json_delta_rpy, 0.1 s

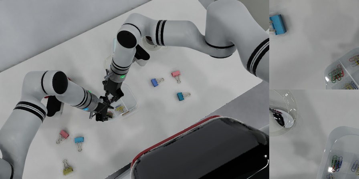R 359 0 66, -6 34 -94, -99 -17 0, 27. L 309 35 68, -19 -27 -94, 75 -66 3, 28. Camera 124 46 806, 27 -18 -95, -55 -83 0

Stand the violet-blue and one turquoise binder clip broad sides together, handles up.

{"right": {"position": {"x": -0.7, "y": -7.3, "z": 1.4}, "rotation": {"roll": 0.6, "pitch": 0.0, "yaw": -0.6}, "grip": 0.75}, "left": {"position": {"x": -3.0, "y": 7.9, "z": 0.6}, "rotation": {"roll": -0.8, "pitch": -3.4, "yaw": -2.6}, "grip": 0.73}}
